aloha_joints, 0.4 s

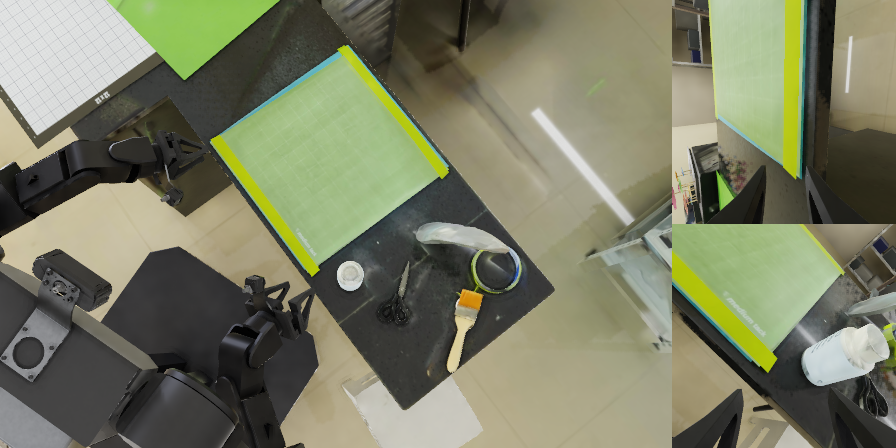R joints 19 37 43 -129 27 -31 58, 251 -199 61, 86 -9 -51, 23 -82 53, 58. L joints 4 -30 -23 117 -47 -49 -5, 377 120 42, 65 -52 -55, -54 19 -82, 27. Camera 210 -319 1288, 15 10 -98, 54 -84 0
[0.070, -0.529, -0.406, 2.038, -0.820, -0.857, -0.094, 0.27, 0.336, 0.649, 0.758, -2.251, 0.473, -0.548, 1.012, 0.58]

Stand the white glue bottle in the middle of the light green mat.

[0.070, -0.529, -0.406, 2.038, -0.820, -0.857, -0.094, 0.28, 0.369, 0.619, 0.664, -2.264, 0.261, -0.732, 0.885, 0.71]
